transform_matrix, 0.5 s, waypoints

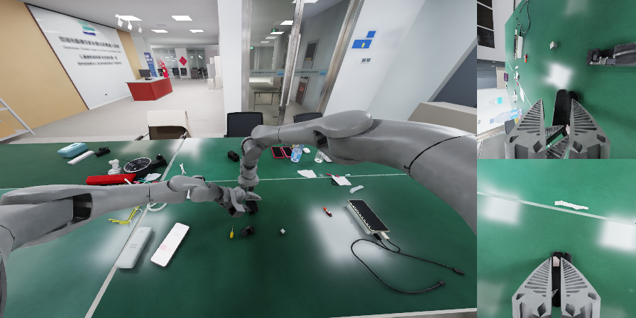R 563 -17 25, 10 3 -99, 23 -97 0, 19. L 489 -56 42, 28 -70 -66, -27 60 -75, 69. Base. Camera 49 27 647, 81 0 -58, -1 -100 -1
right matrix: 0.967 0.233 0.105 0.563 0.231 -0.973 0.026 -0.017 0.108 -0.001 -0.994 0.025; gripper: 0.019
left matrix: -0.920 -0.272 0.281 0.489 -0.391 0.603 -0.696 -0.056 0.020 -0.750 -0.661 0.042; gripper: 0.069
base: 0.000 0.000 0.000

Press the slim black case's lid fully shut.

right matrix: 0.967 0.230 0.106 0.564 0.228 -0.973 0.029 -0.020 0.109 -0.004 -0.994 0.038; gripper: 0.018
left matrix: -0.921 -0.274 0.276 0.488 -0.387 0.598 -0.702 -0.055 0.027 -0.754 -0.657 0.041; gripper: 0.070
base: 0.000 0.000 0.001
